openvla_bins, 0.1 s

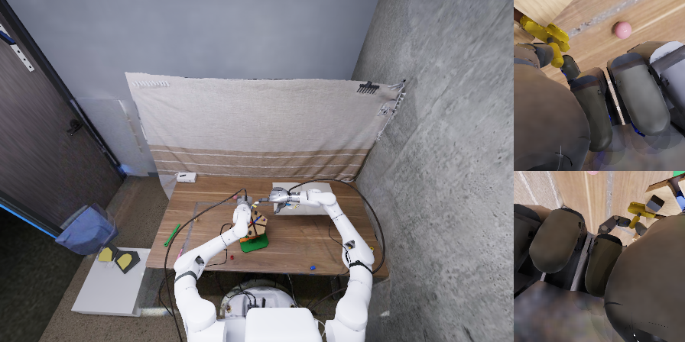R 73 205 1216, -34 57 75, 77 63 -13, 92, tips -25 -114 238, -28 -220 238, 4 -138 136, 28 -137 128, 36 -151 114. L -44 233 1286, -2 65 76, -31 -73 61, 8, tips -49 159 216, -48 174 218, -24 140 124, -1 144 121, 16 150 113. Camera 1317, 1 -67 -74

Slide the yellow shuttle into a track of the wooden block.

128 128 128 128 128 128 255 128 128 128 128 128 128 128 128 128 128 128 128 128 128 128 129 131 125 128 128 128 0 128 128 128 128 128 128 128 128 128 128 128 128 128 128 128
